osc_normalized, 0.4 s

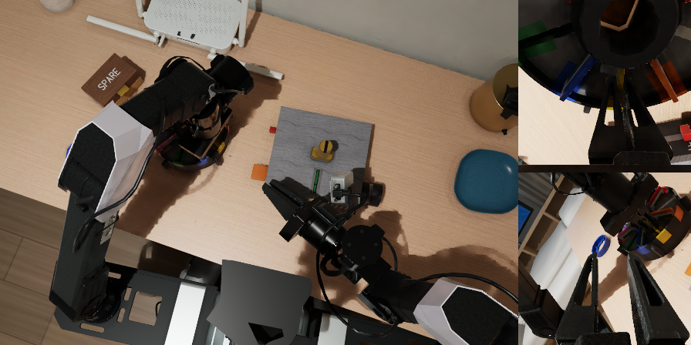R 244 29 182, 51 85 -10, 51 -39 -77, 22. L 339 173 58, 0 2 -100, 94 -34 -1, 4. Camera 99 21 929, 22 5 -98, 21 -98 0

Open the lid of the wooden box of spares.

[0.000, 0.000, 0.000, 0.000, 0.000, 0.000, 0.52, 0.001, -0.001, -0.001, 0.000, 0.000, -0.008, 0.57]
